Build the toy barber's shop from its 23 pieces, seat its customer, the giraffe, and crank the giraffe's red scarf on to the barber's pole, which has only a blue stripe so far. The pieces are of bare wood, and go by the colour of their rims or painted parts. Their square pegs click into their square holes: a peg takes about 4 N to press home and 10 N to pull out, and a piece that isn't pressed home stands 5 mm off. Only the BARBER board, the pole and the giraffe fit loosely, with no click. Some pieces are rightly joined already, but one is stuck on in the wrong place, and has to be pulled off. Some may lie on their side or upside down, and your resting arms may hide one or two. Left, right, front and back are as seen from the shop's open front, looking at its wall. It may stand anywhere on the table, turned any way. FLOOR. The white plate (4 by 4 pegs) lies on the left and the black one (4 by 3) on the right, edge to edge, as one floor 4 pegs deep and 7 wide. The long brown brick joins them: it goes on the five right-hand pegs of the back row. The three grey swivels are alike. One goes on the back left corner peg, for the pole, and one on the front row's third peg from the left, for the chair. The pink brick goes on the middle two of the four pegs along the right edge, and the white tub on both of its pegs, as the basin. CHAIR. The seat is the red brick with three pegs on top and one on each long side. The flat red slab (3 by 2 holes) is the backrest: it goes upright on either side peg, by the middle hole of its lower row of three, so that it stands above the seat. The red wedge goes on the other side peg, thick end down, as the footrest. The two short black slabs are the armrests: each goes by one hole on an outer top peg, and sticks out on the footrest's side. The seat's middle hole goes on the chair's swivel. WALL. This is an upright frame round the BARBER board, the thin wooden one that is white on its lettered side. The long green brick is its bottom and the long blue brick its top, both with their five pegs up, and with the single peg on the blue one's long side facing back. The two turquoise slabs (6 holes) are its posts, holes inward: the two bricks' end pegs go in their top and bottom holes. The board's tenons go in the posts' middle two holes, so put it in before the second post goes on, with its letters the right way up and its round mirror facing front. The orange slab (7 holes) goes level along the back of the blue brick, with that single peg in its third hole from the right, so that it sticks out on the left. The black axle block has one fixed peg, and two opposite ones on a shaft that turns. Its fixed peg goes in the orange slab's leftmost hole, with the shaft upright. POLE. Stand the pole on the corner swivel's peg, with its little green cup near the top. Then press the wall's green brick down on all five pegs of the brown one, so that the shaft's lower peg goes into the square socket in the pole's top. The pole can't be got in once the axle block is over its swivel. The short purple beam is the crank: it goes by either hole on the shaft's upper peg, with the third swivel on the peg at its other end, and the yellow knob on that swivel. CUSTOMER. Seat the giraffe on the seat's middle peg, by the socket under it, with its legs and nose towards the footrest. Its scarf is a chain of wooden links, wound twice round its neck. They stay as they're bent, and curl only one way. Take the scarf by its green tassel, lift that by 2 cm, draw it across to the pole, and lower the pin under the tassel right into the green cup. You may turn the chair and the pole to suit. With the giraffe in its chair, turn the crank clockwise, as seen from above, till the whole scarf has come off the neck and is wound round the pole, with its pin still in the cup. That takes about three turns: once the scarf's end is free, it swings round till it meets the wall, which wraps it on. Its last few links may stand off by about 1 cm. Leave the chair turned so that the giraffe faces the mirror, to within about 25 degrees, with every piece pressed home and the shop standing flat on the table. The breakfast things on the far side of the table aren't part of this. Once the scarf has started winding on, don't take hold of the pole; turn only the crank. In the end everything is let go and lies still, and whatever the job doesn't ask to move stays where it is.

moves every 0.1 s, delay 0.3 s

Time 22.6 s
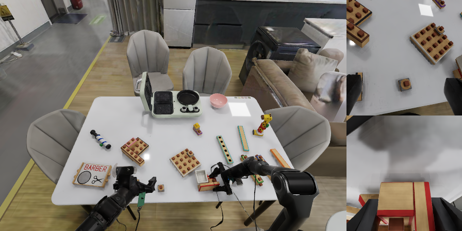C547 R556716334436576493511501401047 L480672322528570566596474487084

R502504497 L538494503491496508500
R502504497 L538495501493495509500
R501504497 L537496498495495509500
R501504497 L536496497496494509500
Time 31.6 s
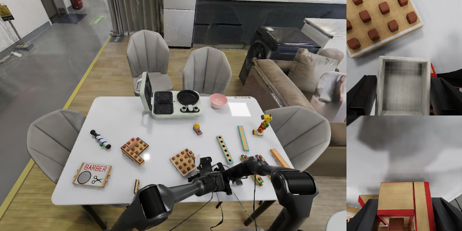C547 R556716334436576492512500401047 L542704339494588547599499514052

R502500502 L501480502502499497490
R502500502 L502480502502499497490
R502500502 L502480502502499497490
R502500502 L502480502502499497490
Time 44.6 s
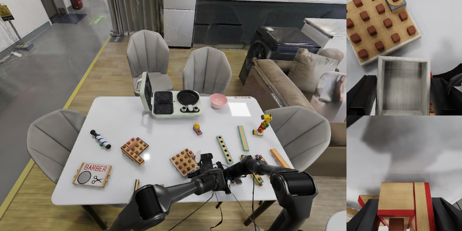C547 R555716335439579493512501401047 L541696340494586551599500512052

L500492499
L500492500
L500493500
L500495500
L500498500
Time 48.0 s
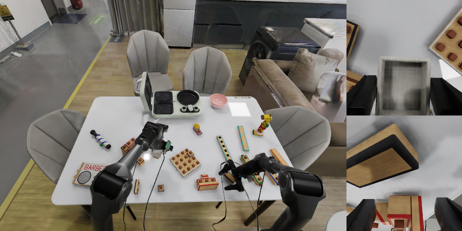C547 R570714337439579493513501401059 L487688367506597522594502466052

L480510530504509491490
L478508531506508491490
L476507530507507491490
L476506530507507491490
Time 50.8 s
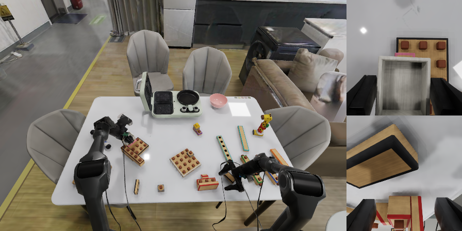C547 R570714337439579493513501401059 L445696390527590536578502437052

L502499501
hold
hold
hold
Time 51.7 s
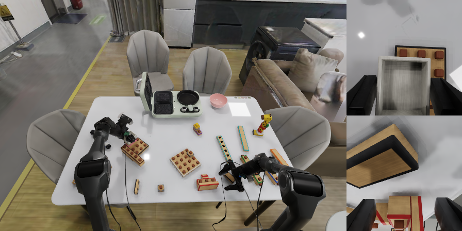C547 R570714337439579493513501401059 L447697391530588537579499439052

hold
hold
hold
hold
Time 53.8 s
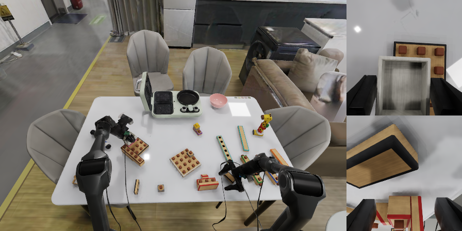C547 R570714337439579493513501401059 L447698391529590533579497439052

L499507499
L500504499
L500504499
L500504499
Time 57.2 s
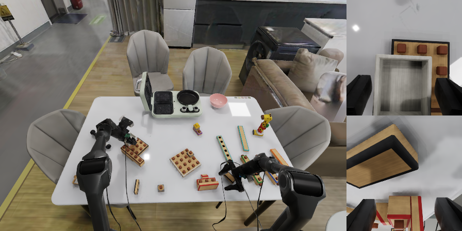C547 R570714337439579493513501401059 L447702390530590531579495439064

L497473485501507509500
L503484484500511513500
L508493483499514516500
L512500481498516517500
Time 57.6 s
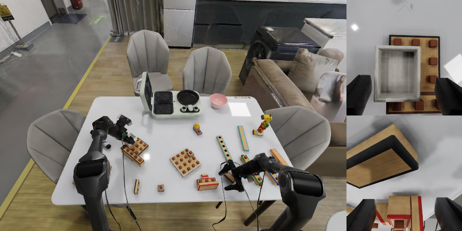C547 R570714337439579493513501401059 L445695386529591530577496437064

L511502481498517518500
L508501482499518519500
L506499484499518519500
L504497485500518519500
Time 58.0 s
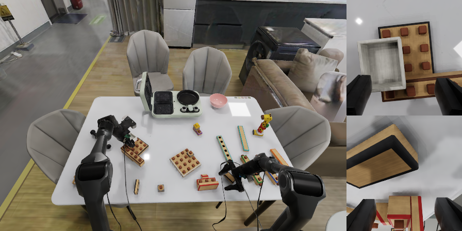C547 R570714337439579493513501401059 L448695381520595524567505426064

L503496487500518519500
L501496487501519520500
L500495488501519520500
L499496489501519520500
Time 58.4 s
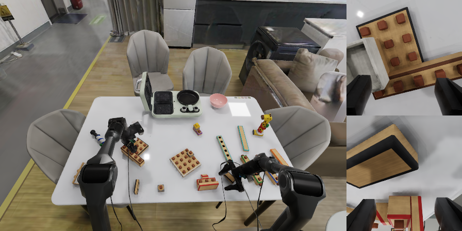C547 R570714337439579493513501401059 L452696376507598518550512414064

L499496491501519520500
L498498492501519520500
L497499492501519521500
L496500493501520521500
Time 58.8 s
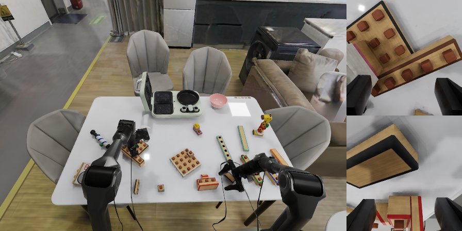C547 R570714337439579493513501401059 L455696371493599516529517406064

L496500494501520520500
L496500495501521520500
L497499495501521520500
L497498496501522520500
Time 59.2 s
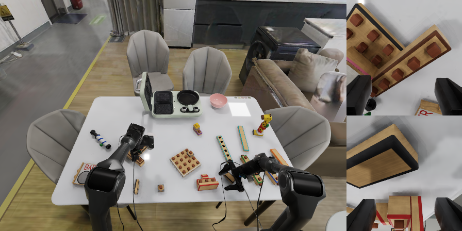C547 R570714337439579493513501401059 L457698367480597516506517402064

L497497497501522520500
L497496499501522520500
L498495499502522520500
L499494500502523520500
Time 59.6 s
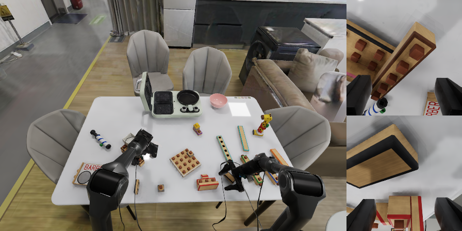C547 R570714337439579493513501401059 L459700363469593520482515403064

L500494501502523520500
L497493503502517516500
L495495505502515515500
L494496506502515515500
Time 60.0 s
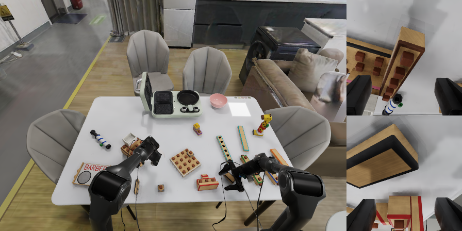C547 R570714337439579493513501401059 L461701361461588527459510409064

L492498507502513513500
L491499508502511512500
L490499509502508510500
L491498508502507509500
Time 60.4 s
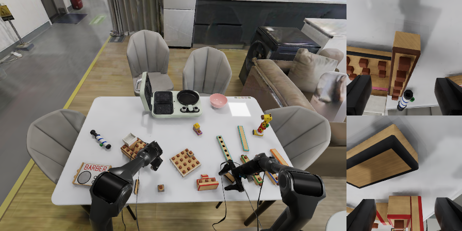C547 R570714337439579493513501401059 L462702361457584532446505416064

L492497507502505508500
L492497506501504508500
L492497505501504508500
L492497505501504508500
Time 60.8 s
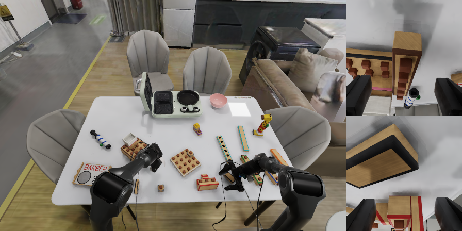C547 R570714337439579493513501401059 L462703362457583536442504419064

L492497505501504508500
L493497504501503507500
L494498503501502505500
L496499501500500503500
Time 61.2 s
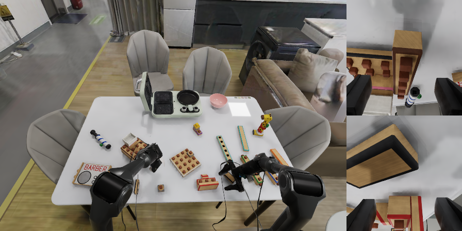C547 R570714337439579493513501401059 L461702362456582537440504420064

L497499500
L498499499
hold
hold
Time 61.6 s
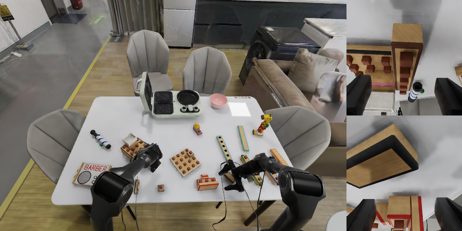C547 R570714337439579493513501401059 L460702363453580538438502421064

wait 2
L496506505
L491513508
L492512508
L492513508501500500500
L492514507
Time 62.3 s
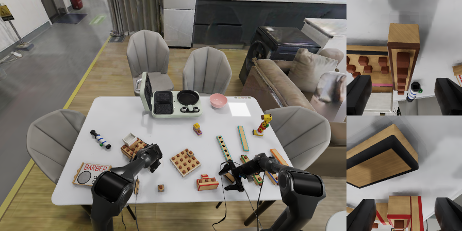C547 R570714337439579493513501401059 L460703363452580537439500421064

L492514507
L492513506
L493511505
L495508503
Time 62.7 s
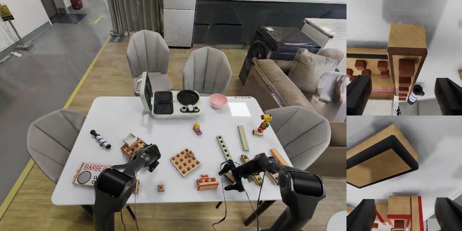C547 R570714337439579493513501401059 L457707366452579538439501421064

L495507502
L495508502
L494509503
L494508502
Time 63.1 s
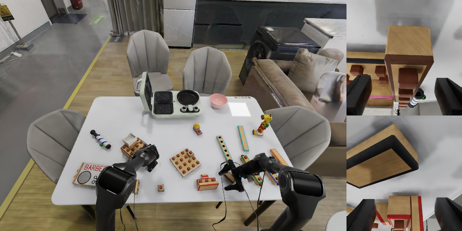C547 R570714337439579493513501401059 L456709367452579538439501421064

L496505501
L497503500
L498502500500500499460
L498502500500500499460
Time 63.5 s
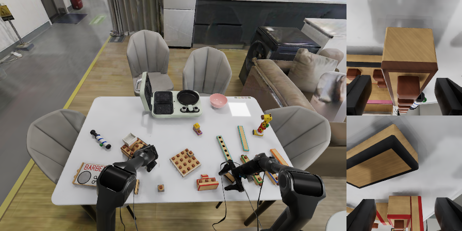C547 R570714337439579493513501401059 L454711368452579538438500421064

L498502499500500499469
L499502499500500499487
L499502499500500499488
L499502499500500499488
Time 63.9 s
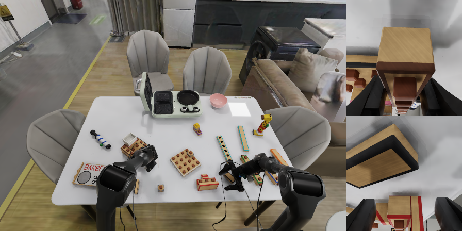C547 R570714337439579493513501401059 L454712368452579538438501421031

hold
hold
hold
hold
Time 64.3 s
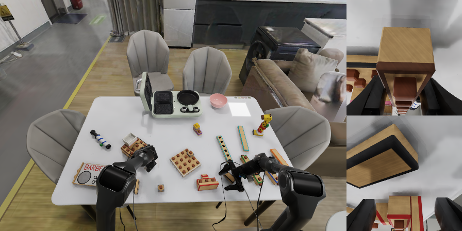C547 R570714337439579493513501401059 L454712368452579539438501422031

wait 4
L499492500
L500482501501500500490
L504473502501501500490
L510465502502501500490
L523460505503504500490
L535458507504506500490
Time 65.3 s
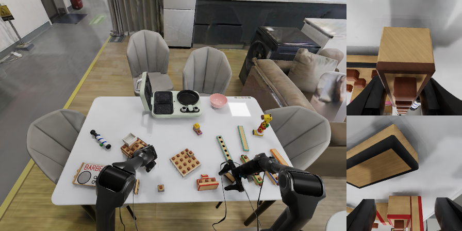C547 R570714337439579493513501401059 L454711368453580538437500422031

L545464506505509499490
L548468504505509499490
L545472503504509499490
L544472501504508499490
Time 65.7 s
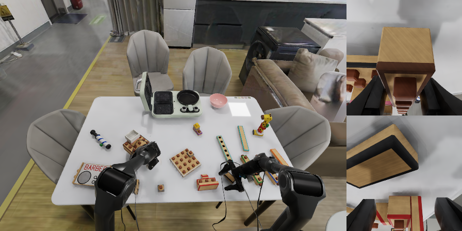C547 R570714337439579493513501401059 L460704369454579539435499424031

L545473499504509498490
L545476498504509498490
L547479499503509499490
L548482500503508499490
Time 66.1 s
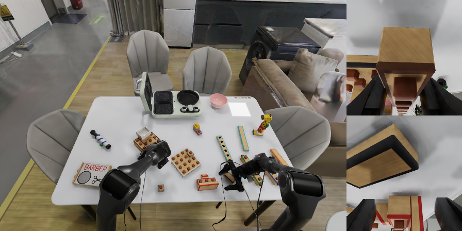C547 R570714337439579493513501401059 L473699369458579545428502431031

L540485501502507499490
L538493506502506499490
L536498510502505499490
L531498511502504499490
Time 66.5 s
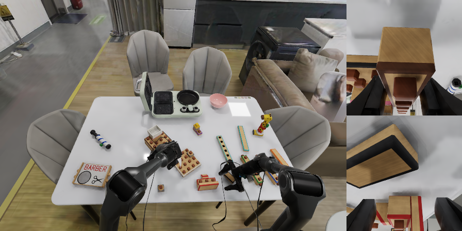C547 R570714337439579493513501401059 L487696369463579549422503437031

L527500509502503499490
L522499508503502499490
L519497508503502499490
L517495507503501498490
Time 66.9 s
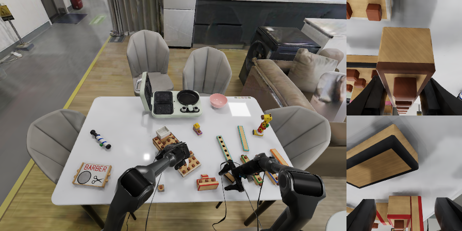C547 R570714337439579493513501401059 L497701372464579550420501441031

L515491507504501498490
L512486505504501498490
L512485503504501498490
L513485502504501497490
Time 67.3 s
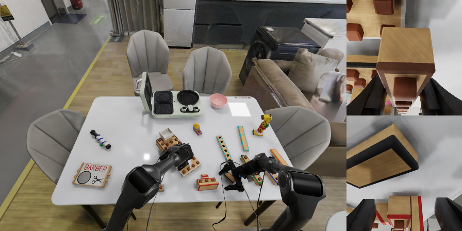C547 R570714337439579493513501401059 L500707373464580549419499441031

L513486501504501497490
L514487501504501497490
L514486502504501497490
L512484502505501497490
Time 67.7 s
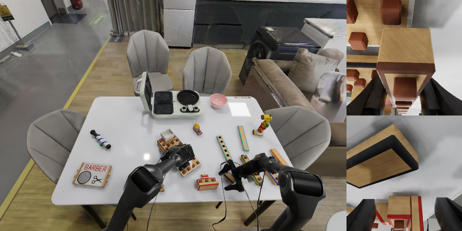C547 R570714337439579493513501401059 L501708373464580548419499441031

L510484502504501498490
L509484502504501498490
L509484502504501498490
L509484502504501498490
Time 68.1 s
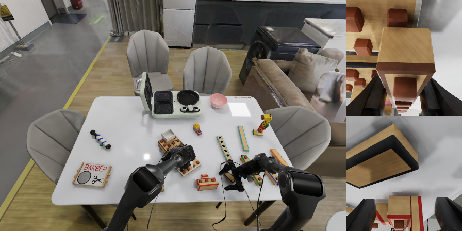C547 R570714337439579493513501401059 L502709373464580549419499441031

L509484502504501498490
L507485502503501499490
L504487503503501499490
L501490502
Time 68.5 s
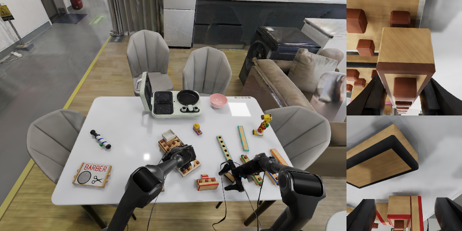C547 R570714337439579493513501401059 L503709373465580549419500441031

L499492502
L500494501
L500496500
hold
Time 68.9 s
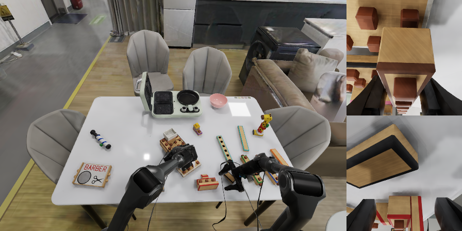C547 R570714337439579493513501401059 L505707373465579551419502442031

hold
hold
hold
hold
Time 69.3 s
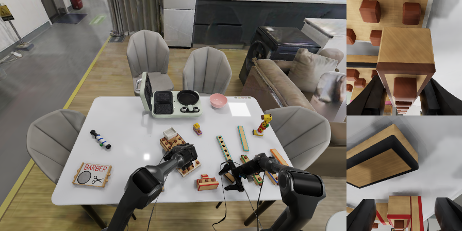C547 R570714337439579493513501401059 L505705374466579552419503442031

L499503499
L499506497499500501490
L499508496
L500507497
L501508498
L502508499
L502507500
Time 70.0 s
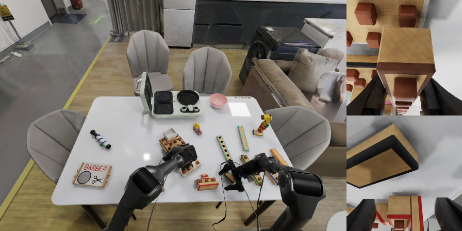C547 R570714337439579493513501401059 L504706373465579551419501442031

L502507500
L502506499
L501506499
L501506499
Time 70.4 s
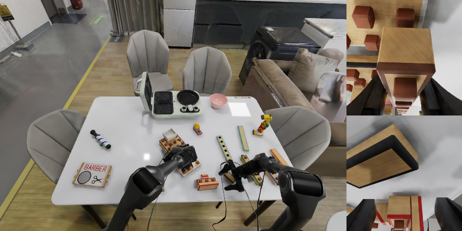C547 R570714337439579493513501401059 L504707373465578551419502441031

L501505500
L501504500
L501504500
L500503500
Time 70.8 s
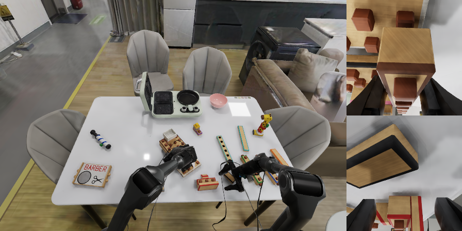C547 R570714337439579493513501401059 L505707373465579551419502442031

hold
hold
hold
L500500500499500501490
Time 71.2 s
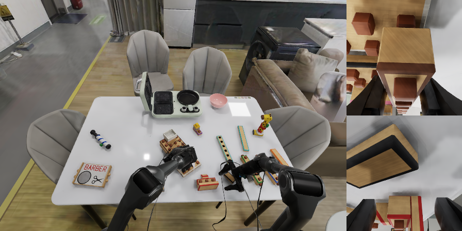C547 R570714337439579493513501401059 L505708373465579551419502442031

L501500499
L502500497
L503499495
L503498496
L501498497
L499498498
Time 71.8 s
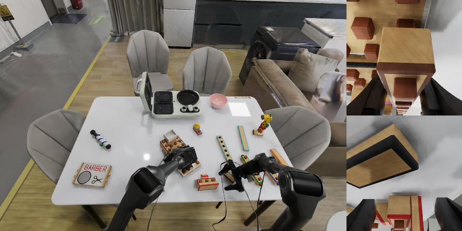C547 R570714337439579493513501401059 L505709372465579551418501443031

L499498498
L499498499
L499498499
L499498499
hold
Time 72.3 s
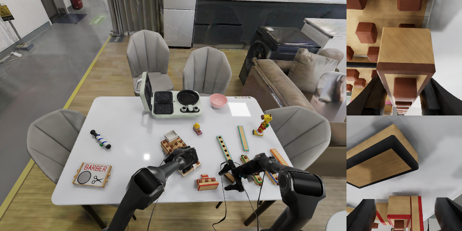C547 R570714337439579493513501401059 L506709372465579551418501443031

hold
hold
hold
hold
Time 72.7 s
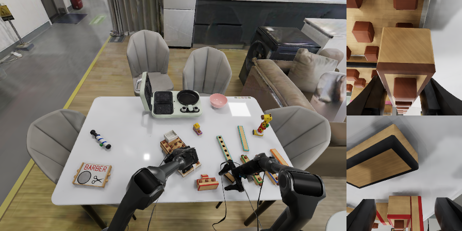C547 R570714337439579493513501401059 L506709371464579551418500442031

hold
L500501500
L501502500
L501502500
L501503500
L500504499
L500505499
L500508499
L500510499
L500509499
L500508499
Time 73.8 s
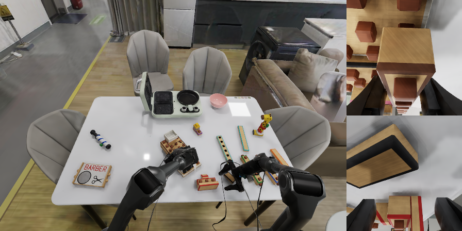C547 R570714337439579493513501401059 L506709371465579551419501441031

L500507499
L500507499
L500506499
L500506500
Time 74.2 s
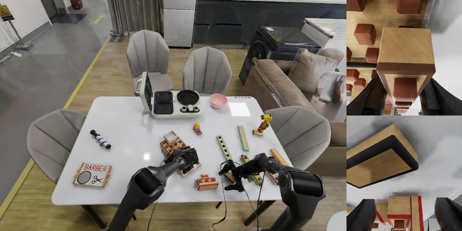C547 R570714337439579493513501401059 L506709371464579550419501441031

L500505500
L500503500
hold
hold
